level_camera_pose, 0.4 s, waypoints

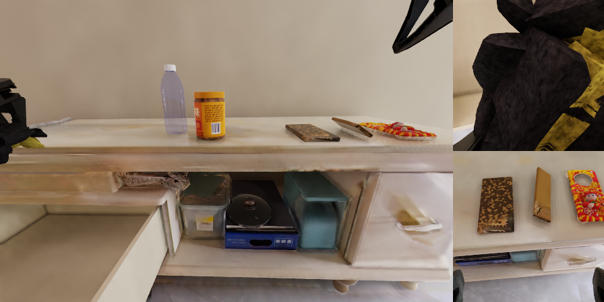R 271 -62 234, 9 59 80, 99 0 -10, 97. L -361 69 256, -6 93 37, 2 -37 93, 46. Camera 105, -1 32 95, 100 2 0
R568484308509559580599500490097 L410517314494593537502463593046

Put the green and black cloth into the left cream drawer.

R568484308509559581599500490098 L399534311494595530503470595004
